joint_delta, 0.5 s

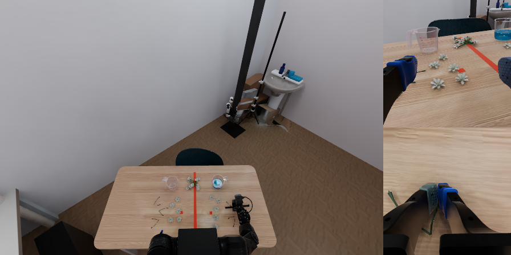R joints 23 34 -30 32 37 14 13, 343 -285 11, 74 5 -67, 7 -100 0, 3. L joints 31 -6 -6 58 13 -10 -79, 122 155 109, 97 -24 10, -23 -97 -8, 95. Camera -94 13 1249, 69 0 -72, -1 -100 -2

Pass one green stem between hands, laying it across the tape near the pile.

R420566510700517485425497 L513476521601544475623500
